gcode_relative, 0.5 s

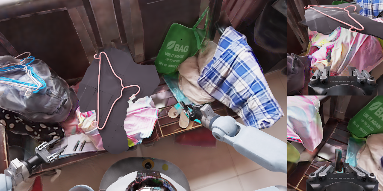R 437 -176 206, 48 39 -79, 68 -73 5, 18. L 203 398 287, 64 -48 -60, -60 -80 0, 46. Camera 132 20 1319, 30 2 -95, 7 -100 0

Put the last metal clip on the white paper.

T1 G91 G1 X-4.8 Y44.5 Z79.9 A0.2 B-2.8 C13.2 S5.2
T2 G91 G1 X37.7 Y-38.9 Z53.6 A3.6 B-0.4 C-12.2 S45.9
